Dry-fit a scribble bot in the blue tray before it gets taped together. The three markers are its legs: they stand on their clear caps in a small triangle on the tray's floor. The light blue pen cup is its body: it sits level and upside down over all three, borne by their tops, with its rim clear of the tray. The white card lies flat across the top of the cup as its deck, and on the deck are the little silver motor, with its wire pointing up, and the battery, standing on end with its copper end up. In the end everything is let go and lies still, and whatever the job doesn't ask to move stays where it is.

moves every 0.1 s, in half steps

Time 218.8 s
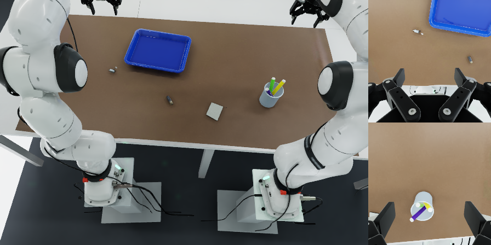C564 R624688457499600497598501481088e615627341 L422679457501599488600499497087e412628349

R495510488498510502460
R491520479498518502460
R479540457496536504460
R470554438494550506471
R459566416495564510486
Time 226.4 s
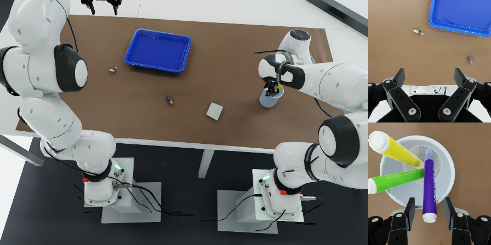C564 R599745413500600499499499400042e606625306 L422679457501599488600499497087e412628349

R502494498
R500494498
R500494498
R500494498
R500496498
R500498496
R500500496
R500500496
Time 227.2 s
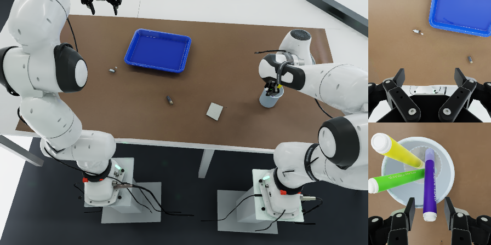C564 R599744413500600500499500400042e606625306 L422679457501599488600499497087e412628349

hold
hold
hold
R498500498498500500460
R498500498498500500460
R498500498500500500460
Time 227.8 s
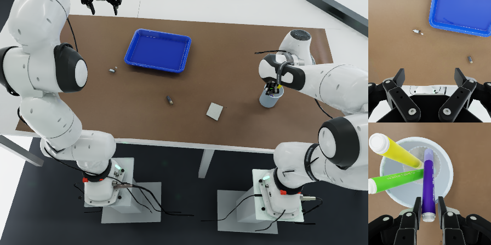C564 R599744413500600499499499400021e606625305 L422679457501599488600499497087e412628349

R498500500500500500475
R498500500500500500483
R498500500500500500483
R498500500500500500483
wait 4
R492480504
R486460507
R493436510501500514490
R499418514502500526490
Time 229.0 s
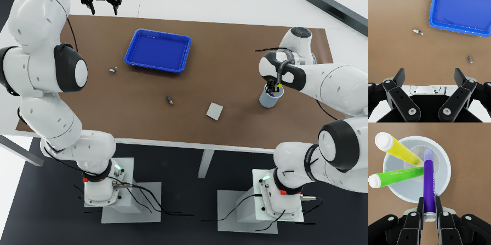C564 R599740413500600499498499400017e606626303 L422679457501599488600499497087e412628349

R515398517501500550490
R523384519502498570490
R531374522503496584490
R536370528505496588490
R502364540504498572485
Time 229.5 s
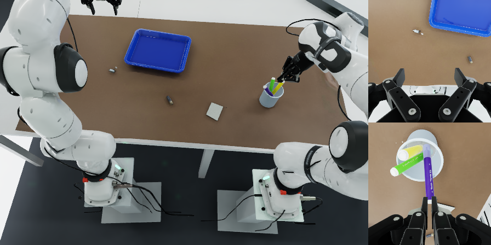C564 R606719413461592499498498400004e611626298 L422679457501599488600499497087e412628349

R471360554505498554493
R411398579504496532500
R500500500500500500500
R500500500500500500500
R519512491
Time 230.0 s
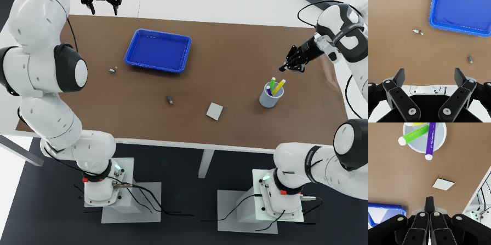C564 R602706415450587499499499400001e613626298 L422679457501599488600499497087e412628349

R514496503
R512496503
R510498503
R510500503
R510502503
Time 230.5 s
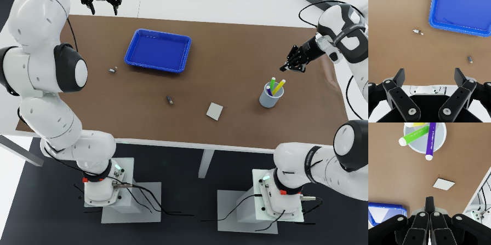C564 R602706415450587500498499400001e613626298 L422679457501599488600499497087e412628349

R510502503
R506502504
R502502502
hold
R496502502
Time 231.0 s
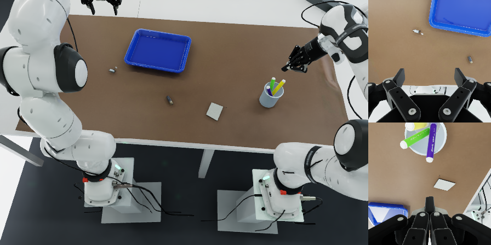C564 R604706415450586501498500400001e613626298 L422679457501599488600499497087e412628349

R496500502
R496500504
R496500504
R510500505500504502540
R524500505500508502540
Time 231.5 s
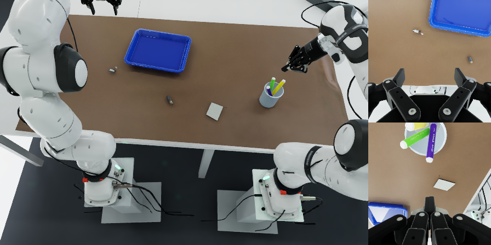C564 R604706415450586501498500400008e613626298 L422679457501599488600499497087e412628349

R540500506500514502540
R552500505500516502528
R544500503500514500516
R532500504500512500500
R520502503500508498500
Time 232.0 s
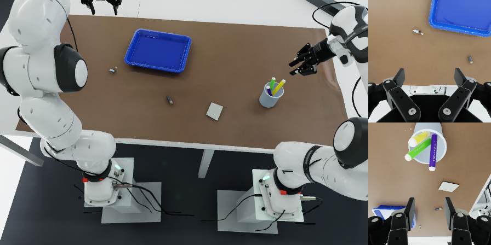C564 R612706415449586505490500401042e613626298 L422679457501599488600499497087e412628349

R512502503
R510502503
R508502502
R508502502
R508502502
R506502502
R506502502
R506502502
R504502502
